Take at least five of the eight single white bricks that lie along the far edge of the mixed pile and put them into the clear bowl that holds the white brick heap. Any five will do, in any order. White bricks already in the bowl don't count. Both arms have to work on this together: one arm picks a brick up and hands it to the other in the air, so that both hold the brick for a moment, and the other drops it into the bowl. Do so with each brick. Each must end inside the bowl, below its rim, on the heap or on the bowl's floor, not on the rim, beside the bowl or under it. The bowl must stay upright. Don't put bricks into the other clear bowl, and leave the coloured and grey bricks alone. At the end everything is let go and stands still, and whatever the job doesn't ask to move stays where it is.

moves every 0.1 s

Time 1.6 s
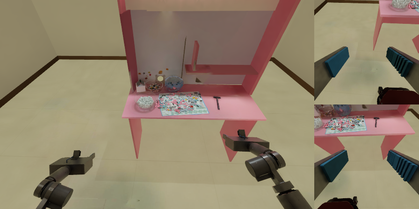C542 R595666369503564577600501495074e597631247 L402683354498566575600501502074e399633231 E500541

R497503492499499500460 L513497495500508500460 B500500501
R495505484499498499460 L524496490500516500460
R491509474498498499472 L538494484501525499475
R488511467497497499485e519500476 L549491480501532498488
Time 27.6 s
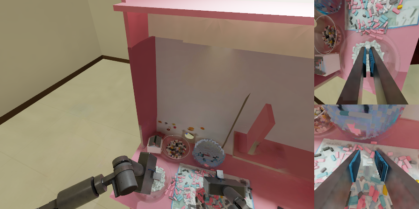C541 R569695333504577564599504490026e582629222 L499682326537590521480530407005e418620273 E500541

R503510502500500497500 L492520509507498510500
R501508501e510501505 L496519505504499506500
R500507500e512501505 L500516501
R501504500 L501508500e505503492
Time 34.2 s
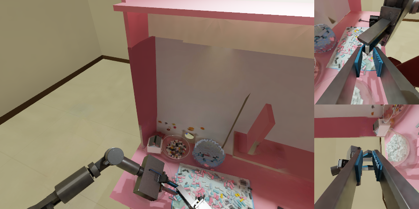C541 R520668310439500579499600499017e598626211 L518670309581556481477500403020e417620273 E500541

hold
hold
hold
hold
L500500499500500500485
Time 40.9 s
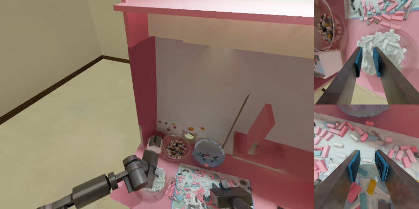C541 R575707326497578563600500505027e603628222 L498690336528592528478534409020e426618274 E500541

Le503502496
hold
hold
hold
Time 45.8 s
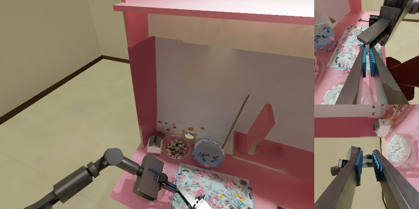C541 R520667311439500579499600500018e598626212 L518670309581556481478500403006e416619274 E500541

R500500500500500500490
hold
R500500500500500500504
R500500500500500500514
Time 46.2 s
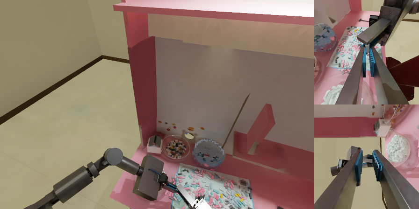C541 R520667311439500579499600500021e598626212 L518670309581556481477500403005e416619274 E500541

R500500500500500500507
hold
hold
hold
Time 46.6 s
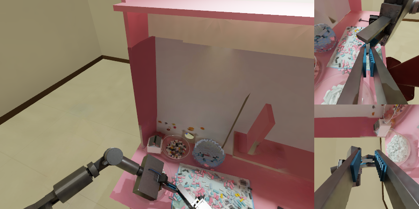C541 R520667311439500579499600500025e598626212 L518670309580556481477500403005e416619274 E500541

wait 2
R512502499499499497500 L495500501
R525504499498498493500 L489500502
R537513503495495480500 L483503506503499503500
R542519508492492470500 L479505509505499506500
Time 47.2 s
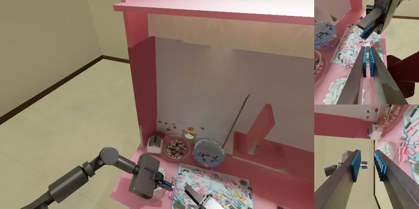C541 R531671312437517575520598494025e608623209 L512671311579559484478502402005e412620273 E500541

R545521510491495467500 L479507510507499510500
R544521511492497466500 L482508512509498512500
R544521512492501466500 L484508512510498512500
R543520511493504465500 L485508511509498512500
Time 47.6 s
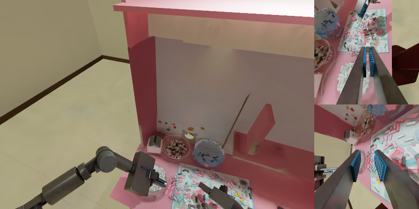C541 R548680316450551570561578486025e611622206 L506673315570571493480510402005e409620274 E500541

R543519511493506466500 L486508511509498512500
R542518511493508467500 L486508511510498512500
R541517511493511468500 L485508511509498512500
R539516511492513470500 L486508511509498512500
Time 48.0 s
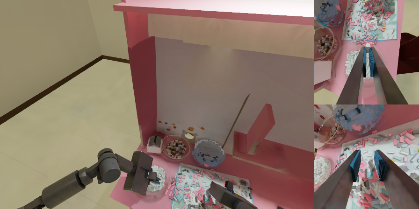C541 R568689320496576565589532468025e590626209 L498678321554584507481520404005e409620273 E500541

R532513510493513475500 L486508511509498512500e512506491
R525511508495511479500 L486508511509498512500e515507488
R518512506497508485500 L486509510509497512500
R513511505498505489500e502504523 L486510510509498512500
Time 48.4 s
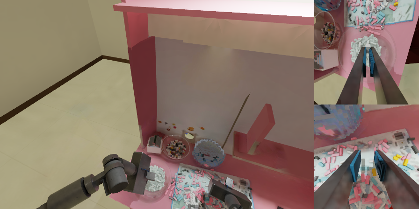C541 R578695323526578557588505453025e579628219 L492681326537590521480530407005e414622270 E500541

R507511503498503494500e510503517 L489516509508499510500
R503510502 L492520507506499507500e513506486
R500508500 L496518503503499504500e513507485
R500506500 L499514500
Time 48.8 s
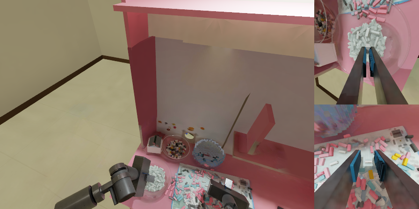C541 R580699323531578555587500451025e582629223 L489689328528592528479534409005e418624266 E500541

R500503501e508501503 L500507500
Re507501503
hold
hold
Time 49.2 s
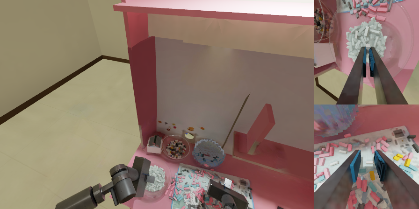C541 R579699324530577556588501452025e583629224 L489690328528592528479534409005e418624266 E500541

hold
R501502498
R502503497
R502506499
R501509500
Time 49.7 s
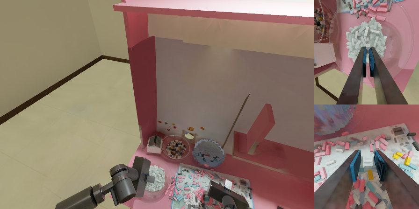C541 R580701323531578555587500451025e584629223 L489690328528592528479534409005e418624266 E500541

R501507500e508501505
R500505500e509501505
R501503500
hold
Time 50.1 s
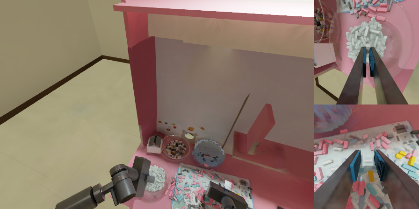C541 R580703323530577556587501451025e586629225 L489690328528592528479534409005e418624266 E500541

hold
hold
hold
R500501500 L500500500500500500516
R500503500 L500500500500500500516
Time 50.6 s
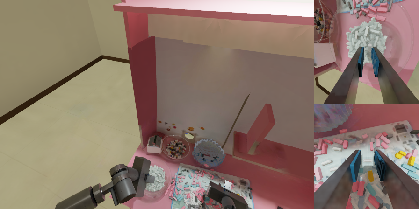C541 R580703323530577555587501451025e586629225 L489690328528592528479534409014e418624266 E500541

R500504500 L500500500500500500506
R499504501
R500504500 Le505502495
R500502500 Le505502494
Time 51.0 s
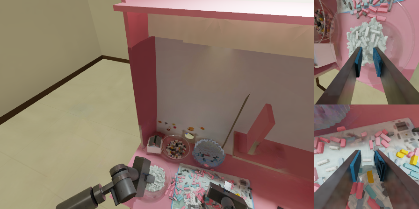C541 R581705323531578555587500451025e586630225 L489690328529592528478535409020e419624265 E500541

R500503500e506500503
R500504500e507500504
R501504500
R500502500
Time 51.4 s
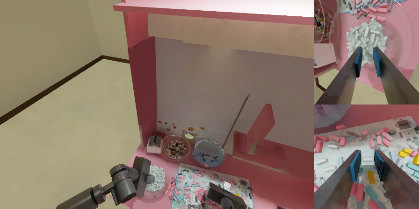C541 R580706323531577555587500451025e587630227 L489690328529592528479535409020e419624264 E500541

hold
hold
hold
hold
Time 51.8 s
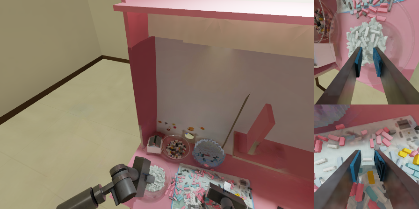C541 R581706323531577555587500451025e587630227 L489690328529592528479535409020e419624264 E500541

R500500500500500500486
R500500500500500500486
R500500500500500500494
R500500500500500500494
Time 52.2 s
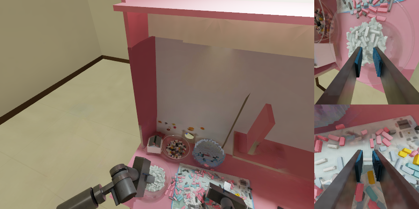C541 R581706323531577555587500451017e588630227 L489690328529592528479535409020e419624264 E500541

R500500500500500500494
R500500500500500500504 L500488500
L500476500
R500486500 L508471493493502490500
R499471500 L514470485486504481500
